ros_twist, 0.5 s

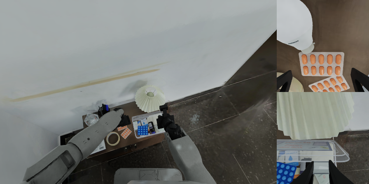R 469 -76 189, 68 15 -71, 23 -97 1, 22. L 455 194 32, -1 1 -100, 36 -93 -1, 87. Base. Camera 159 59 1020, 51 1 -86, 1 -100 -1

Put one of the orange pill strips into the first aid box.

right_twist: {linear: {x: 0.000, y: 0.000, z: 0.000}, angular: {x: 0.00, y: 0.00, z: 0.00}}
right_gripper: {position: 0.018}
left_twist: {linear: {x: -0.007, y: -0.015, z: -0.026}, angular: {x: -0.01, y: 0.01, z: -0.02}}
left_gripper: {position: 0.088}
cmd_vel: {linear: {x: 0.000, y: 0.000}, angular: {z: 0.000}}
